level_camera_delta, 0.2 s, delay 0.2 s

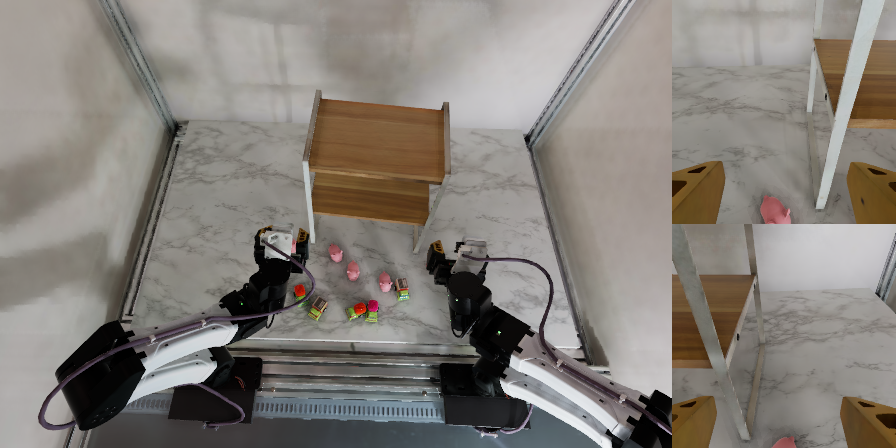R 278 783 373, 9 25 96, 100 1 -10, 63. L -100 791 413, 10 18 98, 100 0 -10, 60. Camera 978, 2 88 48, 100 -2 0

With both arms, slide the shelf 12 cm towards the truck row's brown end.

R442482491508503499496 L530478487500503502499
